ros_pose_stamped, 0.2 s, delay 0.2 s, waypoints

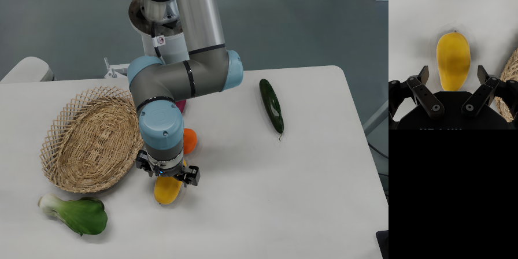R 553 289 46, 0 0 -100, 10 -100 0, 88. Camera 789 446 869, -42 -17 -89, -40 92 2
pose: {position: {x: 0.5531, y: 0.2886, z: 0.0458}, orientation: {x: 0.999, y: 0.050, z: 0.000, w: 0.000}}
gripper: {position: 0.0875}

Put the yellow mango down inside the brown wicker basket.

pose: {position: {x: 0.5524, y: 0.2881, z: 0.0150}, orientation: {x: 0.999, y: 0.050, z: 0.000, w: 0.001}}
gripper: {position: 0.0872}
